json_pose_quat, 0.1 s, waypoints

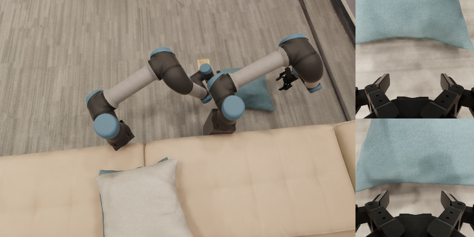R 294 -910 165, -2 41 -91, 99 -11 -7, 85. L 341 -386 174, -9 -37 -92, -99 11 5, 85. Camera -294 10 1534, 30 -5 -95, -15 -99 0
{"right": {"position": [0.294, -0.910, 0.165], "rotation": [0.164, -0.735, -0.645, -0.131], "gripper": 0.085}, "left": {"position": [0.341, -0.386, 0.174], "rotation": [0.161, 0.657, -0.728, 0.111], "gripper": 0.085}}

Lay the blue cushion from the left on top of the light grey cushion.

{"right": {"position": [0.297, -0.927, 0.151], "rotation": [0.164, -0.734, -0.645, -0.132]}, "left": {"position": [0.347, -0.404, 0.164], "rotation": [0.162, 0.657, -0.728, 0.111]}}
